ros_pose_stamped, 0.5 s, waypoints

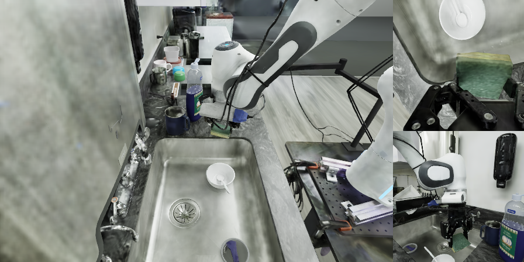R 500 -191 209, -4 -12 -99, 96 -29 0, 71. Camera 583 483 736, 2 -78 -62, -100 -3 0
pose: {position: {x: 0.5000, y: -0.1910, z: 0.2086}, orientation: {x: 0.800, y: 0.596, z: -0.052, w: 0.037}}
gripper: {position: 0.0707}

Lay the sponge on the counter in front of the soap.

pose: {position: {x: 0.5064, y: -0.2696, z: 0.2131}, orientation: {x: 0.794, y: 0.588, z: -0.114, w: 0.109}}
gripper: {position: 0.0310}
